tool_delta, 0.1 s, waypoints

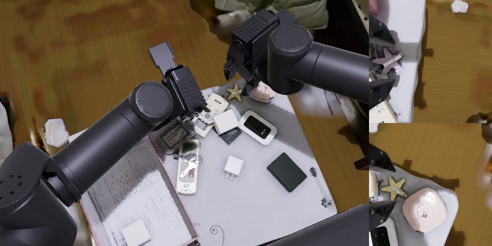R 145 855 371, 0 100 0, 65 0 -76, 49. L -21 868 306, -8 98 19, 90 -1 43, 57. Camera 905, 0 95 30, 100 0 0

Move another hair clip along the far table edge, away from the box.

R500500500500500499499 L500499512500500501499
